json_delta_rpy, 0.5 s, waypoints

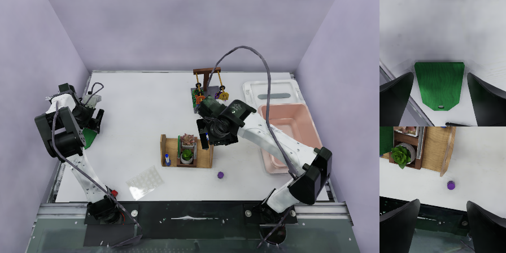R 209 -91 194, 34 7 -94, 20 -98 0, 71. L 382 471 19, 25 -7 -96, -28 -96 0, 84. Camera -174 6 948, 52 0 -86, 0 -100 0

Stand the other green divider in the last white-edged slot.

{"right": {"position": {"x": 0.1, "y": 0.2, "z": 0.0}, "rotation": {"roll": 0.1, "pitch": 0.0, "yaw": 0.0}}, "left": {"position": {"x": -1.3, "y": -0.1, "z": -2.9}, "rotation": {"roll": 0.2, "pitch": 0.2, "yaw": 0.0}, "grip": 0.49}}
